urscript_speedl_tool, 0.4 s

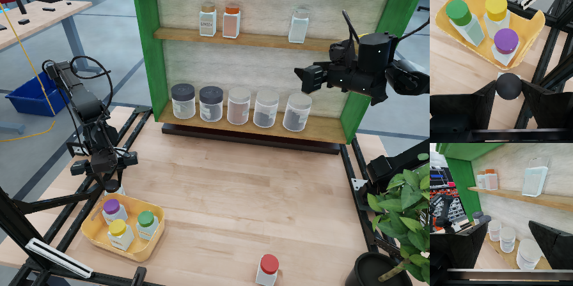R 260 313 672, -55 18 82, 83 2 55, 73. L -313 633 518, 12 90 -42, -96 1 -26, 43. Camera 717, 1 66 75, 100 -1 0

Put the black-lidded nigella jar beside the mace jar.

speedl(in_tool([-0.136, -0.065, -0.077, 0.76, -0.01, -0.17]), a=5) # right
rq_move(19) # right
speedl(in_tool([0.003, 0.001, -0.001, 0.00, 0.00, 0.01]), a=5) # left
rq_move(171) # left
